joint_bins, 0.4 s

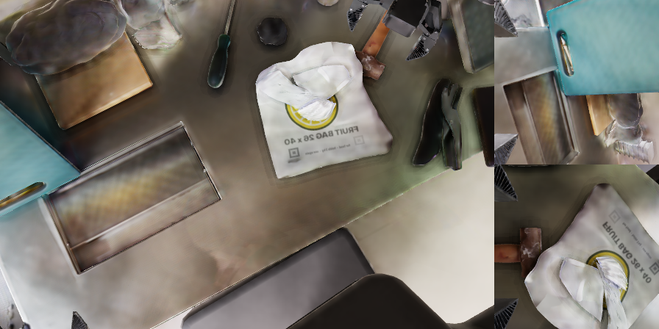R joints -41 -59 42 -69 6 -32 89, 421 -368 72, -16 27 -95, 84 54 1, 108. L joints 56 9 46 -161 22 49 -36, 262 327 169, 77 -23 -60, -29 -96 0, 108. Camera 202 11 944, 15 -8 -99, -46 -89 0

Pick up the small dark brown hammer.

120 131 138 138 128 123 127 255 128 128 128 128 128 128 128 255
